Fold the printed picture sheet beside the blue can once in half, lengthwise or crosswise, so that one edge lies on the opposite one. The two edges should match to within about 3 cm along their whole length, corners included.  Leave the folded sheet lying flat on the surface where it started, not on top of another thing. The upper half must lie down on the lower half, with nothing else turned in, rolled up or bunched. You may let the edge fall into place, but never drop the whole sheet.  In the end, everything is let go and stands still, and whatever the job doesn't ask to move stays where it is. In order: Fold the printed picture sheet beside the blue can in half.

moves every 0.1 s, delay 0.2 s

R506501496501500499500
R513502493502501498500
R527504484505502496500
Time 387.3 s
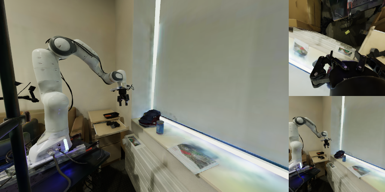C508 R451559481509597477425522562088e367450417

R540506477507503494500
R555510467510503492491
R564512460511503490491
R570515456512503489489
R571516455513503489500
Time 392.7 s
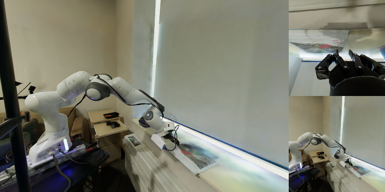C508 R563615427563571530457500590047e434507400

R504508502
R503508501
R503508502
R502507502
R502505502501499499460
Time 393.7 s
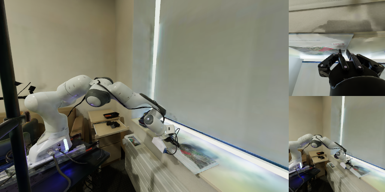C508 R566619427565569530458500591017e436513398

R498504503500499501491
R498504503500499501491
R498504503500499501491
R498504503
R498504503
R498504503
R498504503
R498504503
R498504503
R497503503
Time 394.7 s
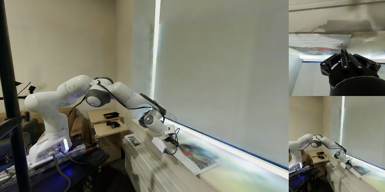C508 R566619427565569530458501591009e436513398

R497503503
R497503503
R497503503
R497503503
R497503503
R497503503
R497503503
R497503503
R497503503
R497503503
R498493502
R499484502
R499469502
R498454503
R499439500
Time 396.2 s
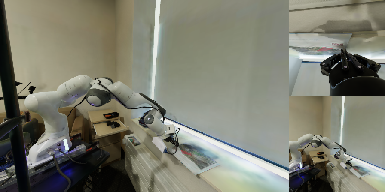C508 R566618428565570531457500590009e435511399

R499431496
R502431485
R504435477
R506446468
R509456463
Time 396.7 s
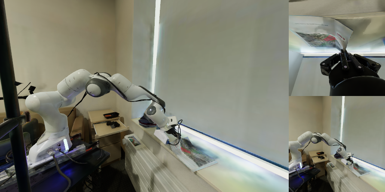C508 R570600426565569531457500590009e433502402

R508466467501500501491
R512474465
R517477464
R519480466
R523486463502500499491
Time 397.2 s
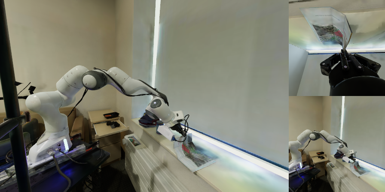C508 R573591413563571531457499590009e431497401

R526492461
R527496463502500498491
R528504462502501498491
R529511462502501497491
R527512467502500497491
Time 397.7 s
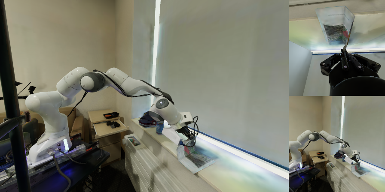C508 R578590399562572532457497590009e432502398

R523524472
R518532480
R513536488
R510530494
R513516492
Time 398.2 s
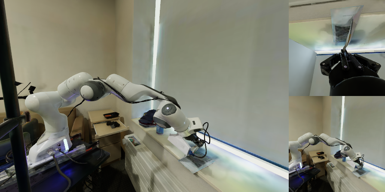C508 R583597390562571532457497590009e435513394

R515502490501500496491
R513501491501500497491
R510504489
R508503491
R507504491
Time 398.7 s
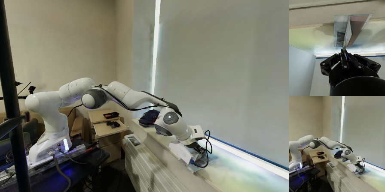C508 R585602388563571532457497590009e436521394

R507504490
R507505489
R507505490
R505504492
R504504495
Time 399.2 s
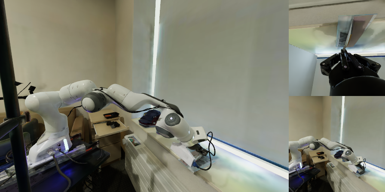C508 R587603386563571532457497590009e437525393

R503503497
R502502498
R502502498
R501502498
R501502498
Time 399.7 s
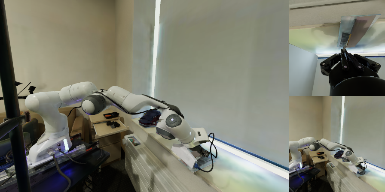C508 R587603384563570532457498590009e437528393

R501502499
R501502499
R501502499
R501502499
R501502499
R501502499
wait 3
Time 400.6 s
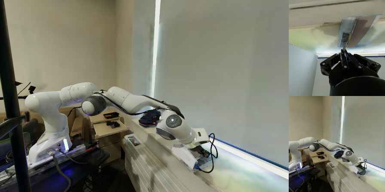C508 R588604384564570532457498590009e437529393

hold
hold
hold
hold
hold
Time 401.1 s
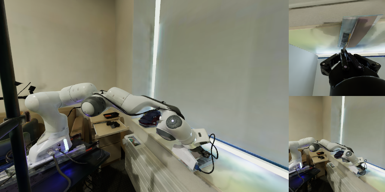C508 R588604384564570533457497590009e437530392

hold
hold
hold
R500501497498500499514
R501501495496500498512
R504502491493500497516
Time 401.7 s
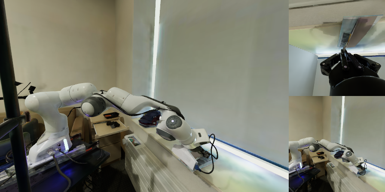C508 R588604384564570533457497590009e437530392

R505503487489500495508
R507501483488500494507
R508499481487500493500
R508492480488500494511
R508485479490501495509
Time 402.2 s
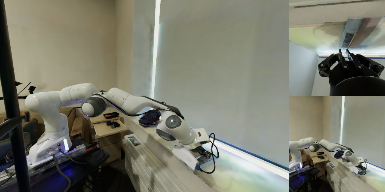C508 R589604381566570529456504590028e437531392

R508476478492501496517
R508467478494502496511
R508461479495502496508
R506457480496502497500
R504460483497501497500
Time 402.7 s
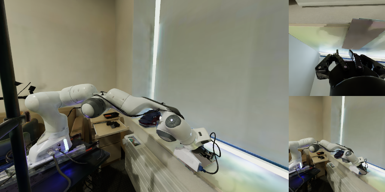C508 R590602377567570525456510589048e437532392

R502463485498501498500
R500471487
R499477489
R498481490
R498482491
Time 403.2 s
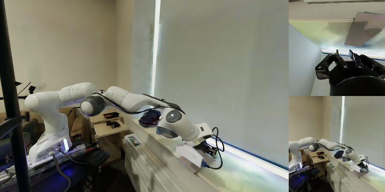C508 R591596375569569524457512589048e437529392

R498482491
R498482491
R498482491
R498483492
R498488495
R498494498
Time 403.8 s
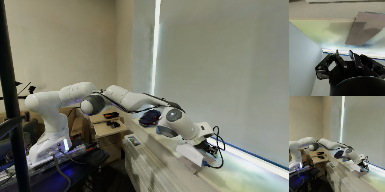C508 R591594373569569523457513589048e436528391

hold
R499503502
R500504502
R501502501
hold
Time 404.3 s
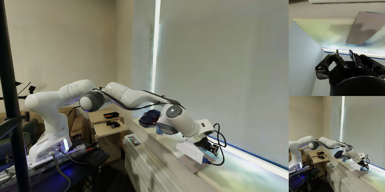C508 R590591372568569523457513589048e436524391

R502500501
R502499501
R502500501
R502499501
R502499501
R502499501
R502499501
R502500501
R502500501
R502500501
R502500501
R502500501
R502500501
R502500501
R502500500
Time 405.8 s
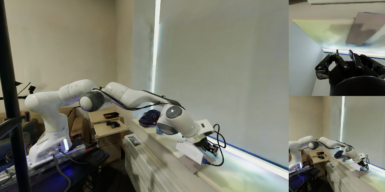C508 R590592372568569523457513589048e436524391

done
